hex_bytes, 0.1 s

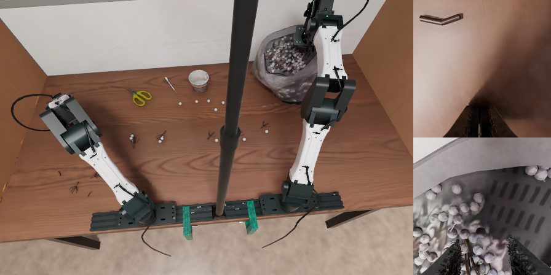R 364 607 789, 11 73 67, 99 0 -17, 33. L -516 865 492, -9 99 -5, 16 7 98, 2. Camera 879, -2 86 51, 100 2 0

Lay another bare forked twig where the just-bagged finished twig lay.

800800800800800800A28800800800800800800FFF
